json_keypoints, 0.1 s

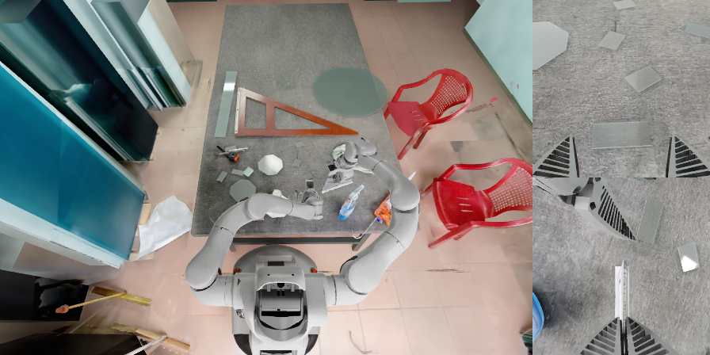R 616 -319 165, 14 5 -99, 93 33 15, 2. L 607 -167 61, 67 1 -74, 1 -100 0, 89. Camera -167 25 1407, 54 1 -84, 0 -100 -2
{"right": {"points": [598.3, -325.0, 283.8, 605.2, -322.2, 163.5, 625.9, -314.8, 166.9]}, "left": {"points": [526.9, -167.6, 150.5, 608.0, -221.4, 61.5, 606.7, -112.1, 61.4]}}

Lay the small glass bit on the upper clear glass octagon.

{"right": {"points": [598.5, -324.8, 283.9, 606.4, -321.6, 163.8, 625.1, -315.0, 166.9]}, "left": {"points": [526.5, -167.2, 148.8, 607.4, -221.8, 59.4, 606.1, -110.4, 59.6]}}
